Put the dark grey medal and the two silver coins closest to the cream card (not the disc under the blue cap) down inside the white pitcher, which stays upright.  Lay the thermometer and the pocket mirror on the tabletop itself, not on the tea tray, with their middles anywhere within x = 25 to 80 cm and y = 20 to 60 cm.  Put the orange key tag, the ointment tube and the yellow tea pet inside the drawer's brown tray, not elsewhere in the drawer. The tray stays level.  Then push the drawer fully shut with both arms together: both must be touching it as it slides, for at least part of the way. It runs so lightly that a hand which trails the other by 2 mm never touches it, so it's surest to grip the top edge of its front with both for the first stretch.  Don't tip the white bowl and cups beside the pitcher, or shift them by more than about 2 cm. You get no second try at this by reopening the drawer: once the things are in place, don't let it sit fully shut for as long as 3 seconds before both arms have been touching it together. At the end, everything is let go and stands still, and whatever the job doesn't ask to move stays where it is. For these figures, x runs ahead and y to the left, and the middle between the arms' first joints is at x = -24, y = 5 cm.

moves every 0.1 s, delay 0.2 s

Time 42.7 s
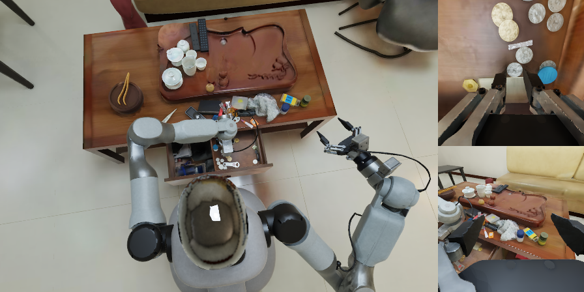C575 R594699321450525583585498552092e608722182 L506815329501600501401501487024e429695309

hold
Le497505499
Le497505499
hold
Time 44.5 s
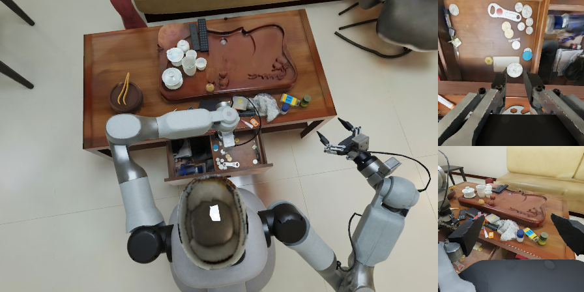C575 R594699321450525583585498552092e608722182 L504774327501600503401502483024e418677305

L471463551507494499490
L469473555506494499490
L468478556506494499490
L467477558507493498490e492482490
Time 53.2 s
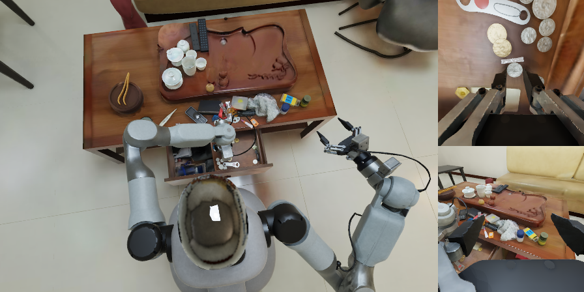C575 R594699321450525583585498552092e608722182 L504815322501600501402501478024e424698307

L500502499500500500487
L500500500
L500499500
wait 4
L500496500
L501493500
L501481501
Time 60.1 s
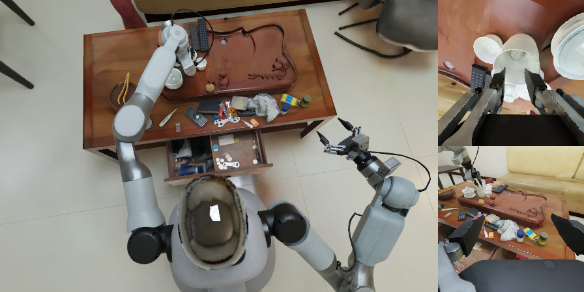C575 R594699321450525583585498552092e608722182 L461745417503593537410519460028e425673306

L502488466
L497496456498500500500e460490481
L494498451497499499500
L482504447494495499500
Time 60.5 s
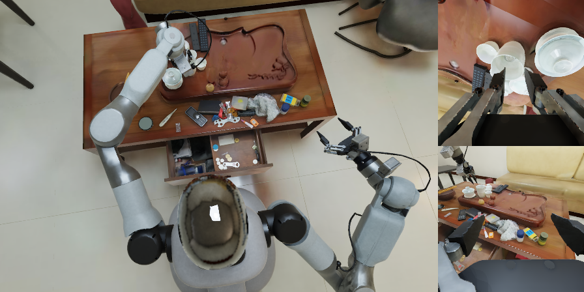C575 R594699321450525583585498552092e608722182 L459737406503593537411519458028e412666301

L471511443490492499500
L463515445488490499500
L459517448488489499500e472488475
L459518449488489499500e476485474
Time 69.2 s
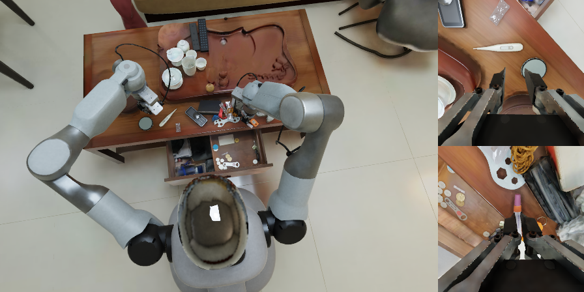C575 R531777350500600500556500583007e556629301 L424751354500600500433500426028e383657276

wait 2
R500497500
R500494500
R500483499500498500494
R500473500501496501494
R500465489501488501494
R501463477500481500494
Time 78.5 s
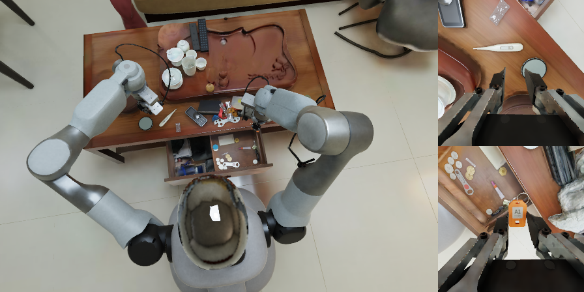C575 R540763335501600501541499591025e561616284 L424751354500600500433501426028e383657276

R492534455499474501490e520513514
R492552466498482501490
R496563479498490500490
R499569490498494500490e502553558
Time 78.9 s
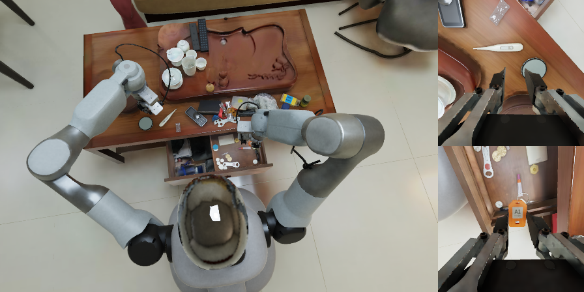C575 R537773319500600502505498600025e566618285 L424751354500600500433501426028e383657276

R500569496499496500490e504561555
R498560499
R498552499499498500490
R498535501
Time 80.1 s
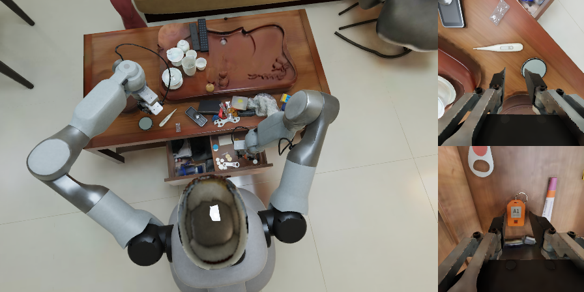C575 R537814315501600501495499600034e566653315 L424751354500600500433501426028e383657276

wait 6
R500490501
R500480501
R500457501
R501441500500499501500
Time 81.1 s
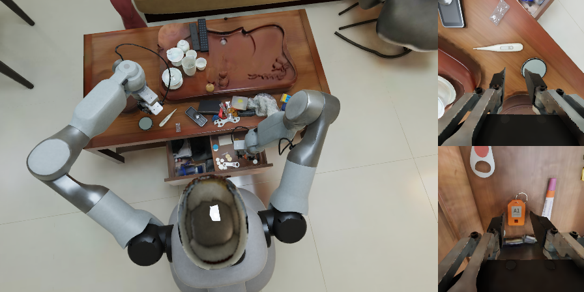C575 R536812315501600500495500600036e567650313 L424751354500600500433501426028e383657276

R500432502
R500431501
R496431507
R493431512501499500500
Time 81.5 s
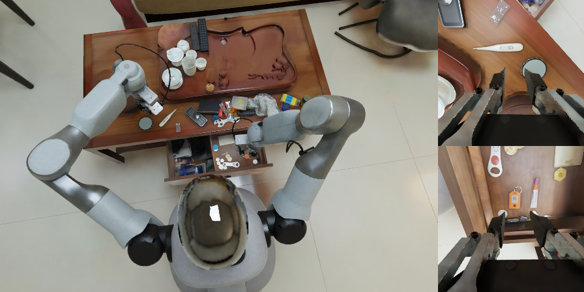C575 R537789315500600500494500600036e570632299 L424751354500600500433501426028e383657276

R482441529502497500522
R473450545502497500522
R466465557502497500517
R462474562503497500506
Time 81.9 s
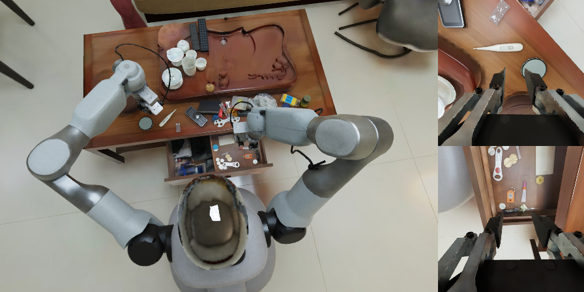C575 R532764320500600498492502600047e570618283 L424751354500600500433501426028e383657276

R461481560502497500500
R461482560501497500500e478518529
R463483559501497500500e482522530
R462483556502497501500
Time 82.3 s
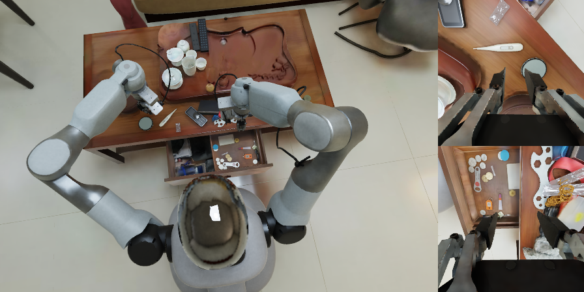C575 R518754342501600499488501599058e559619289 L424751354500600500433501426028e383657276

R465484553502497501500
R467485550501497501500e478525525
R470486547e483528525
R470486544501499501500
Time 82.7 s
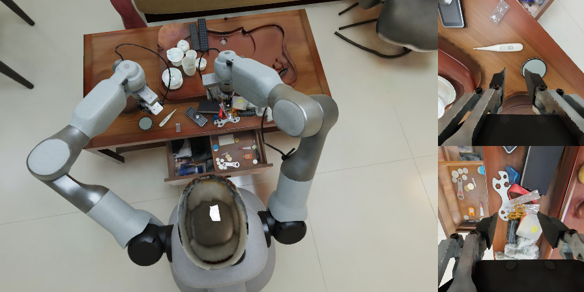C575 R504748362501600499483501599058e550628300 L424751354500600500433501426028e383657276

R472489541502498500500
R475492541502498500500
R480504538501498500500e482539522
R485514537501498500500e489547525
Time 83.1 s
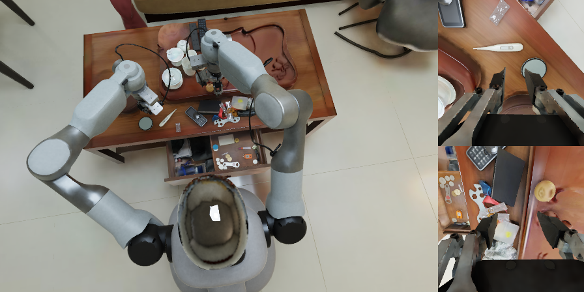C575 R493744378500600499480501598058e541639309 L424751354500600500433501426028e383657276

R487517524
R491514515
R496506507
R498502502
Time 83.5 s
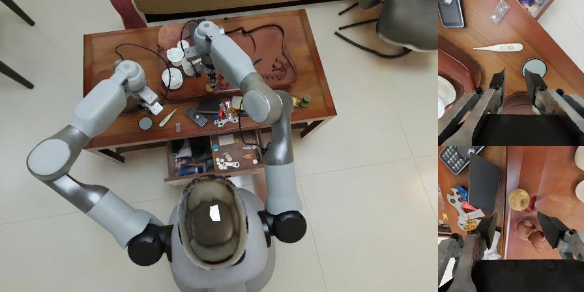C575 R488749390501600500478500598058e536654316 L424751354500600500433501426028e383657276

hold
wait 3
R498505499
R496512497
R497520497
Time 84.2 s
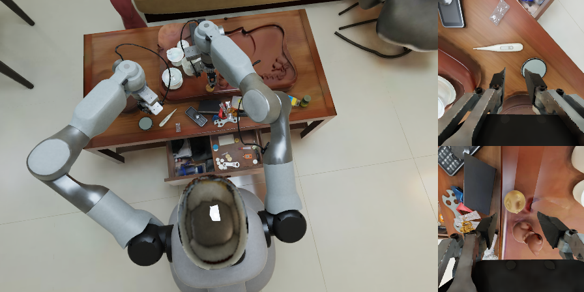C575 R487750391500600500478500598058e535657317 L424751354500600500433501426028e383657276

R498525497
R499524498
R500520498e507513506
R500514498e509510505
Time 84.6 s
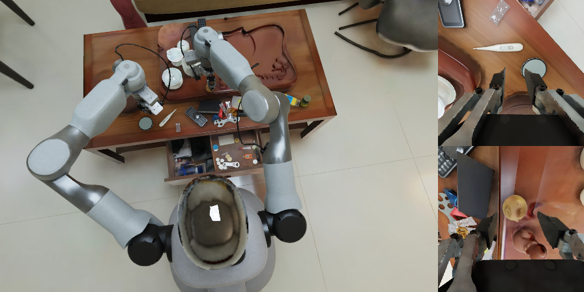C575 R486758391500600500478500598058e535660318 L424751354500600500433501426028e383657276

R499510498
R502505501500500501465
R503502501501500500465
R503500501500500500474
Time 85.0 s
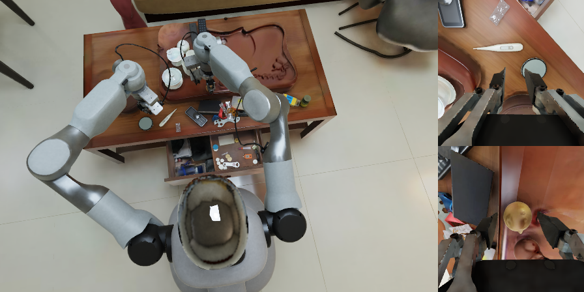C575 R485763390500600500477500597054e536663320 L424751354500600500433501426028e383657276

R502499500500500500489
R502499502500501500489
R502499501500501500489
R502499501
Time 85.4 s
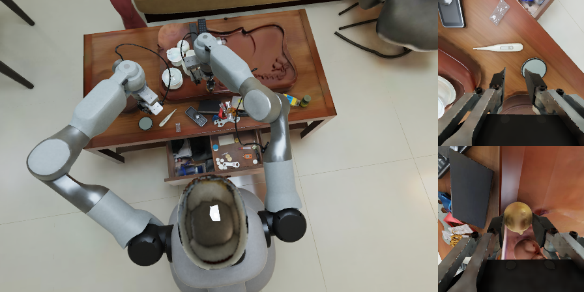C575 R486763390500600500477500597035e537663320 L424751354500600500433501426028e383657276

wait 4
R500497500
R500493500
R501480496
R501468493
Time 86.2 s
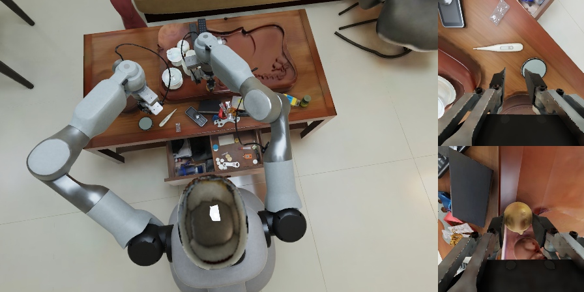C575 R486762390500600500478500598035e537662320 L424751354500600500433501426028e383657276

R503457485
R506453477
R511471468501499500490
R514491463
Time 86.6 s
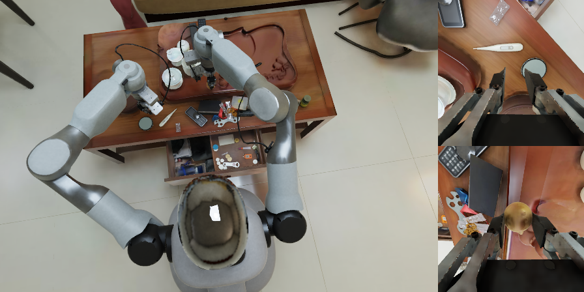C575 R488749386500600500478500598035e541654317 L424751354500600500433501426028e383657276

R518509455
R519514455
R521516452
R521516450499499501490
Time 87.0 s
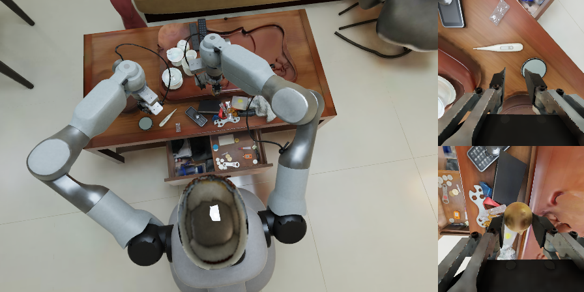C575 R494745373500600502479498598035e555642311 L424751354500600500433501426028e383657276

R522517446
R524518444e524477476
R525519441500498500490e517474473
R532520441
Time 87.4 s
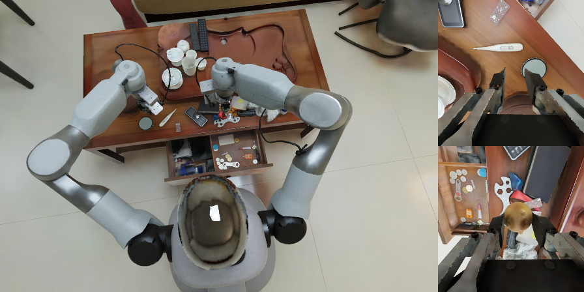C575 R503752354498600502479497598035e570638305 L424751354500600500433501426028e383657276

R530530439
R527538441e514495489
R520552454e495501504
R517562469
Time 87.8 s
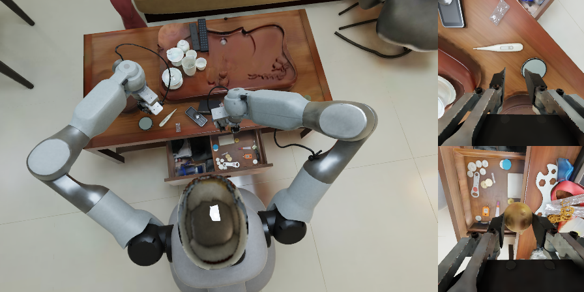C575 R513762333498600504478496598035e579634298 L424751354500600500433501426028e383657276

R509571481
R503573488499500499490e464533537
R501565495e457528532
R504557498
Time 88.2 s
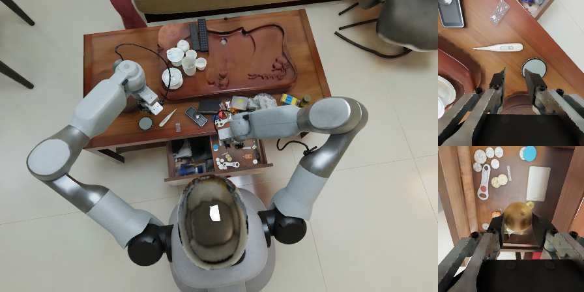C575 R518786323498600504478496598035e576641305 L424751354500600500433501426028e383657276

R502540499
R500527498
R499516501e484508507
R499513500e484504505
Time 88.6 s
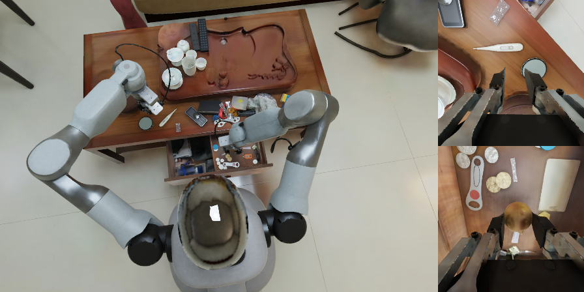C575 R519806322499600504479496598035e565652315 L424751354500600500433501426028e383657276

R500507501500499499518
R500503500499499500518
R499501500500499500514
R500501500500500500506
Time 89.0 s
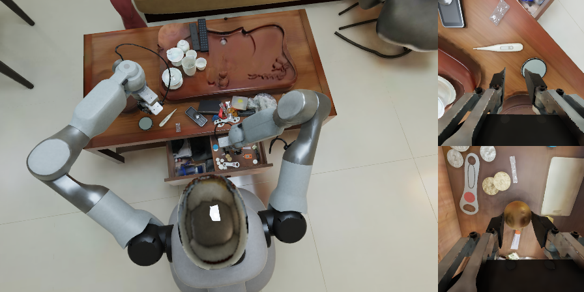C575 R518810322499600504478496598042e562654316 L424751354500600500433501426028e383657276

hold
hold
hold
hold
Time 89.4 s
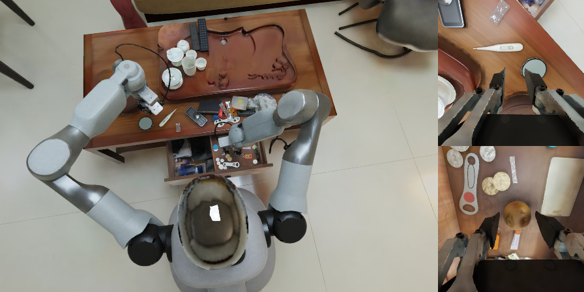C575 R518810323499600504478496597052e562654316 L424751354500600500433501426028e382657276

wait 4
R500497500 L504504491500497500510
R500493500 L508507483500493500510
R500484501 L513511470500490500508
R500477500 L517513461500488500500e494486483
R500472500 L519516455499487500500e495484483
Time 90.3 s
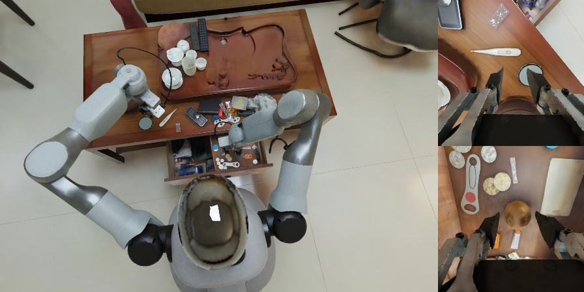C575 R518808322499600503478497597052e562652315 L426753350500600501439501421036e381657274

R500470500 L518515455499487500500
R500466498e502469481 L518516454499487500500
R500463496e501466477 L519516454499486500500
R503462492 L520516454499487500500
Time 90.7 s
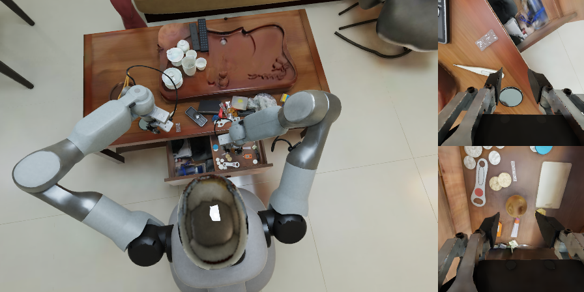C575 R518798322499600503478497598052e564643310 L432759333500600501457501410038e378654267

R505462488 L519515455500487500500
R512466482500501500486 L518514458500488500500e497497492
R517471477500502500486e513471467 L517513461499489499500e501492496
R523482470499503500489e510476470 L513512465499490500500
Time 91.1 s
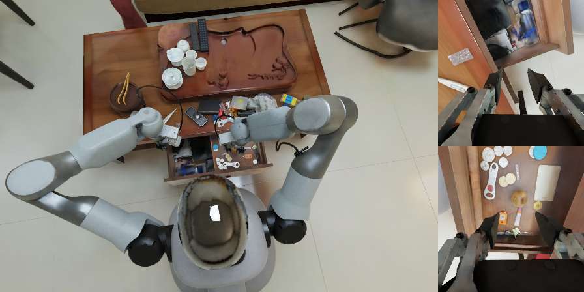C575 R520783318499600503478497597051e566631300 L440765316500600501478501403038e375654263

R526490468499503500500 L512511467500491501500
R527496467498504500500 L509511468500491502500e536453504
R525498468498504500500e510489481 L508512467499490502500
R520505472499503500500e501493490 L508514468499491501500
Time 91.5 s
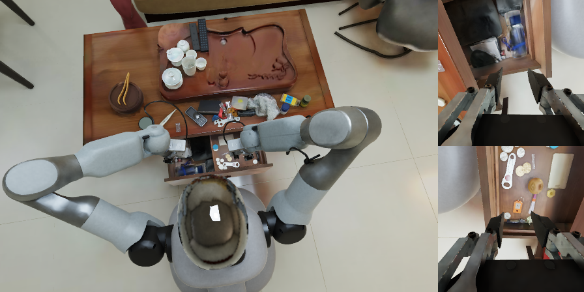C575 R529776307500600502482498598039e571622289 L447770303502600501494501400038e381644263

R518512476 L509516469499492501500
R511515482499501499500 L509520470500492501500e520493516
R505516487 L508523471499493501500e517501521
R501512493 L504521477498497500500
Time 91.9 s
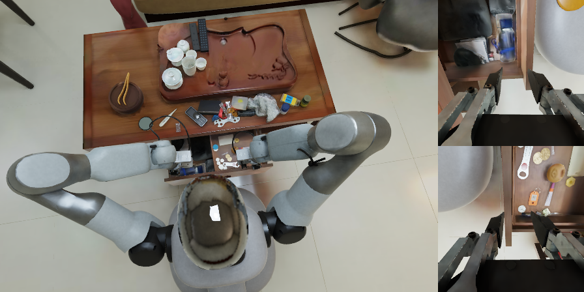C575 R537779298500600501486499599038e573621287 L451776292501600501508501400038e390636266

R501508495e495504508 L502518486499499500500
R500504497e495501503 L501510494e515496511
R501501498 L501504496e515491506
L498500501
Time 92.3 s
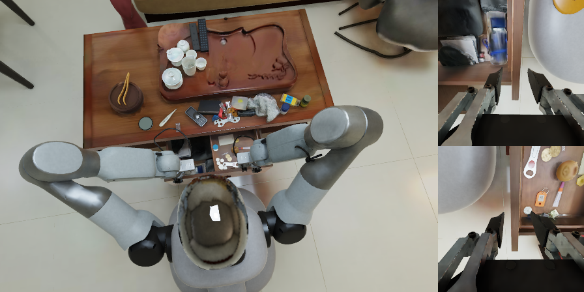C575 R538783296500600501486499599038e572624291 L453783284501600500513500401038e394638273

hold
hold
hold
hold
hold
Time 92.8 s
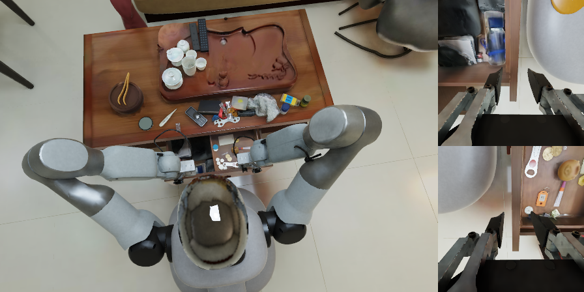C575 R538784295500600500486500599038e571624292 L452784284500600500513500401038e397636275

hold
R500508501 L500507501
R500515500 L500514501
R500523499 L500523500e524504523
R500527500 L500527500e532505528
R500523499 L497523500
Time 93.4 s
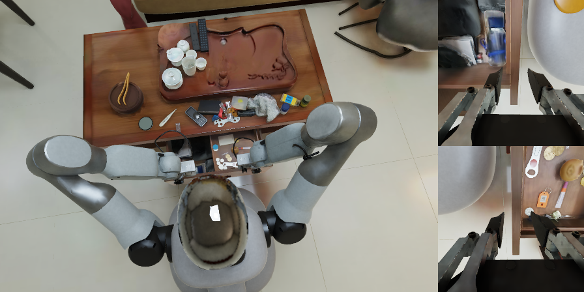C575 R538787295500600501486499599038e571627295 L453787284501600501513501401038e399638278

R500517499 L498517500
R499509500500500500471 L499509501500500500471e512502509
R499504501500500500471 L500503500500500500471e512496504
R499501501500500500479 L499500501500500500479
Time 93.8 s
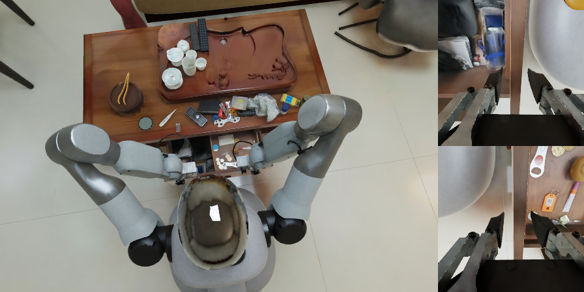C575 R538795295500600501486499599035e569634303 L453795284500600500513500401034e406641285

R500500500499500500493 L499500502500500500493
R500500499499500500494 L499500502500500500493
R500501500500500500494 L500500502500500500493
R500501500
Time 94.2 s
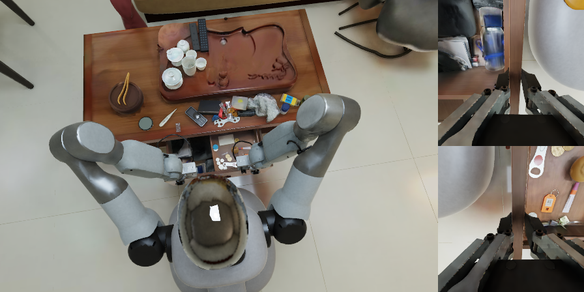C575 R538796295500600501486499599016e569635303 L453796284501600500513500401017e409640286

hold
hold
hold
R499500504 L499500505
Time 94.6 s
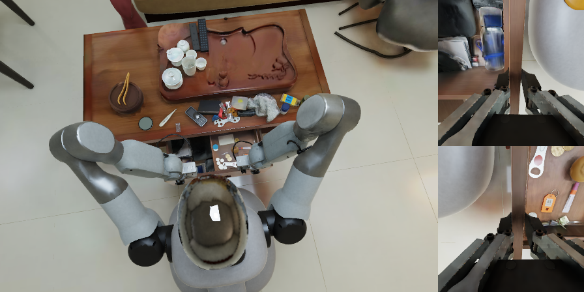C575 R538796295500600501486499599016e569635303 L453796284501600500513500401017e409640286

R499500508 L498500510
R497500519 L497500521
R496500528 L496500530e509495501
R494500538 L494500540e510495502
R494500544e502504503 L493500546
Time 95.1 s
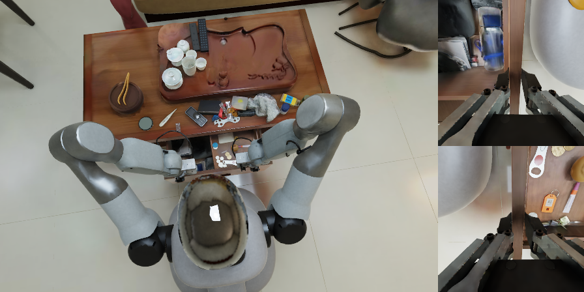C575 R537796299501600500486500599016e568635303 L452796288501600498513498401017e409640286

R493500546e503507504 L493500548
R493500546 L493500548
R494501541 L494500542
R495501536 L495500537
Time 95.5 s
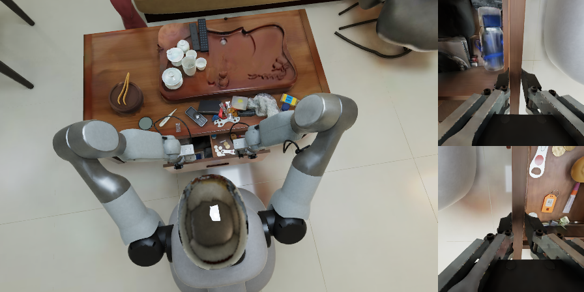C575 R535796315501600500486500599016e567636304 L450796304501600498513498401017e412639287

R497500524 L497500526
R498500516e506507503 L498500518e495506502
R499501506e508506502 L499500508e493505500
R500501502 L500500503
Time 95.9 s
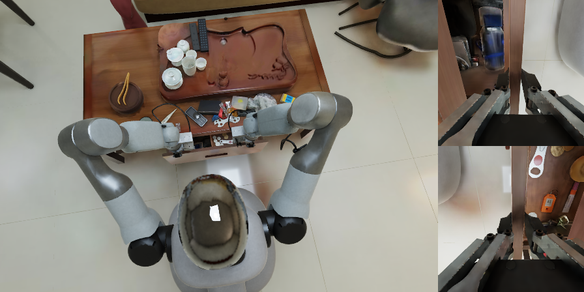C575 R533796328501600501486499599016e566638306 L448796316500600500513500401017e414640289

hold
hold
R500500499499500501515 L500500501501500500514
R500500499499500501515 L500500501501500500514
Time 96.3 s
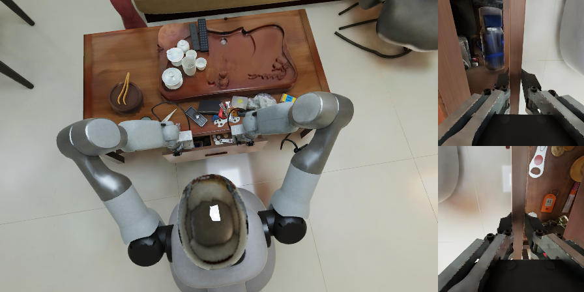C575 R533796329501600501486499599016e567639307 L448796317501600500513500401017e412641289

R501500500500500500512 L501501500500500500511
L501501497
L501501498
L501501498
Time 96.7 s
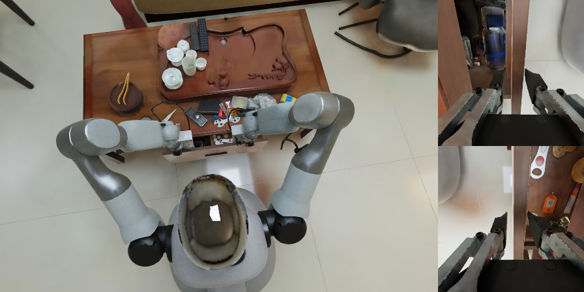C575 R533796328500600500486500599030e568639306 L448795318500600501513501401029e412641289

L501501498
R500490500 L501491498
R500481500 L501481499
R500471493502500501500 L501471494503500500500
R502467485504500501500 L502467486505500501500
R503481474507500501500 L504481474506501501500
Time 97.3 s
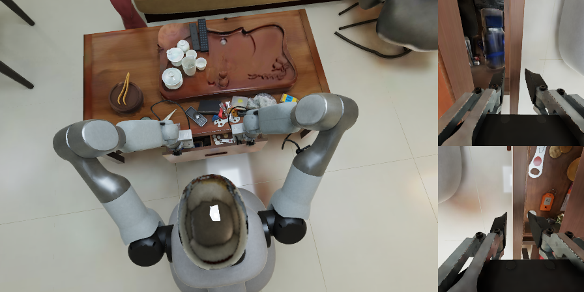C575 R533791328500600501486499599030e569636304 L448791318500600501514501401029e412638286

R503497468508500501500 L505496469508501501500
R504511467508500501500 L503510470508500501500e503499500
R502517478510500502500e495508510 L503515478510501501500e508506511
R501523485510500502500e487516520 L500522487511501502500
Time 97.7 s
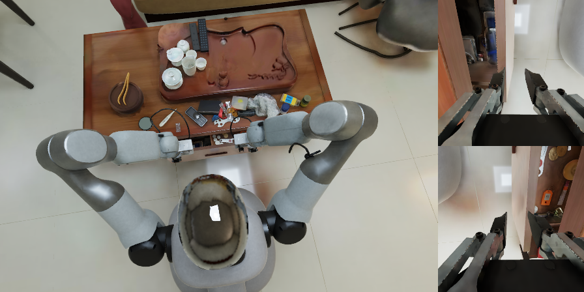C575 R534785321499599513486487598030e574630297 L449785310499599513514513402029e409632280

R502526491510499500500 L500526490510500502500
R501527493510499501500 L500527493510500502500
R501527493511499501500 L500526495511500502500
R501528493511500501500e487548532 L500527495511500502500
